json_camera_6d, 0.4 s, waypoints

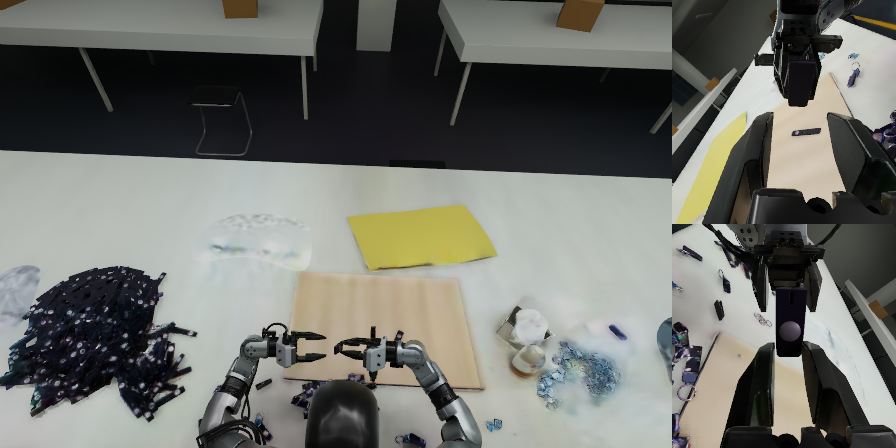R 21 311 909, -97 0 26, 2 -100 7, 17. L -35 310 904, 100 3 7, -2 100 -7, 37. Camera 1073, 2 -69 -73
{"right": {"position": [0.021, 0.311, 0.909], "rotation": [-0.258, -0.068, -0.964, 0.019, -0.998, 0.065], "gripper": 0.017}, "left": {"position": [-0.035, 0.310, 0.904], "rotation": [0.077, -0.069, -0.995, -0.024, 0.997, -0.071], "gripper": 0.037}}

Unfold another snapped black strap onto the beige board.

{"right": {"position": [0.020, 0.310, 0.907], "rotation": [-0.242, -0.072, -0.968, 0.028, -0.997, 0.067], "gripper": 0.000}, "left": {"position": [0.000, 0.312, 0.909], "rotation": [0.077, -0.067, -0.995, -0.022, 0.997, -0.069], "gripper": 0.038}}
